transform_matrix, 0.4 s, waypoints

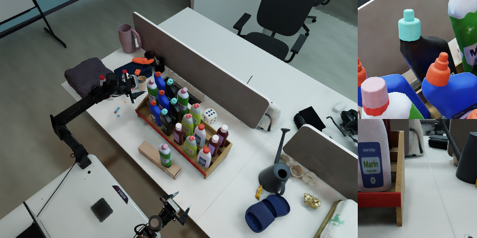R 249 -309 175, 100 -3 -3, -3 -100 2, 88. L 482 246 382, 90 -31 -31, -42 -82 -39, 57. Camera 46 -476 1364, 37 37 -85, 71 -70 1
right matrix: 0.032 -0.026 0.999 0.249 0.022 -0.999 -0.027 -0.309 0.999 0.023 -0.031 0.175; gripper: 0.088
left matrix: 0.136 -0.421 0.897 0.482 -0.482 -0.819 -0.312 0.246 0.866 -0.389 -0.315 0.382; gripper: 0.057

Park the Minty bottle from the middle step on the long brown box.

right matrix: 0.031 -0.026 0.999 0.249 0.022 -0.999 -0.027 -0.309 0.999 0.023 -0.031 0.175
left matrix: 0.106 -0.440 0.892 0.503 -0.486 -0.805 -0.339 0.277 0.868 -0.398 -0.299 0.386; gripper: 0.058
